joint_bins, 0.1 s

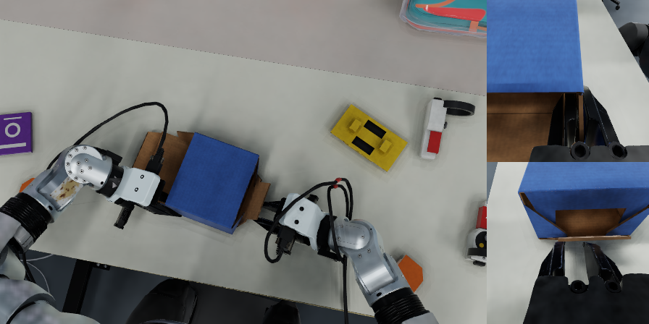R joints -36 -50 49 0 36 4 48, 253 -15 33, 7 87 -48, 100 -10 -2, 18. L joints -25 65 -36 7 -31 -13 -67, 218 117 31, -7 -83 -55, -100 8 1, 3. Camera 115 -26 899, 24 7 -97, 28 -96 0

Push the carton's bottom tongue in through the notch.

128 128 128 128 128 128 128 55 128 128 128 128 128 128 128 2
